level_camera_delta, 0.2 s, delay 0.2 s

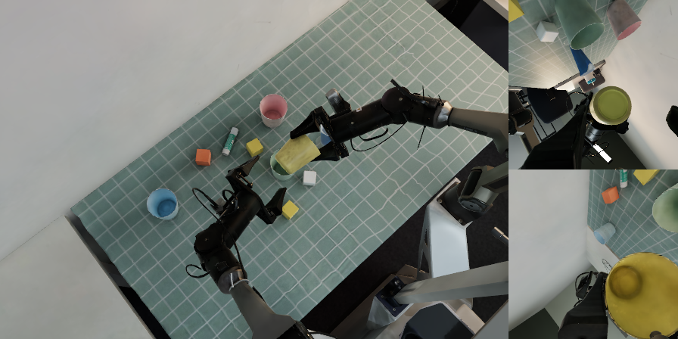R 114 943 346, -85 45 -26, 52 74 -43, 72. L 28 942 273, 50 34 80, -62 -50 61, 91. Camera 1161, 0 96 29, 100 0 0

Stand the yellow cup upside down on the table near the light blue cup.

R499491499499500503459 L505497502501502498499
